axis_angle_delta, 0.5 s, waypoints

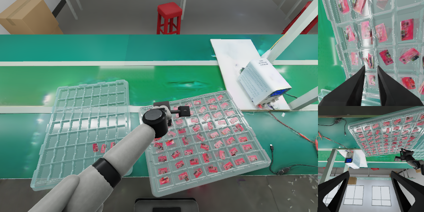R 280 -248 354, 58 -2 -81, 1 100 -2, 89. L 582 32 63, 26 -18 -95, -97 -7 -25, 25. Camera 333 64 615, 49 -1 -87, 0 -100 1

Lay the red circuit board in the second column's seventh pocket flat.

left position: 0.7 -0.6 -1.9; rotation: -0.26 0.07 -0.96 0.9; gripper: 2.6
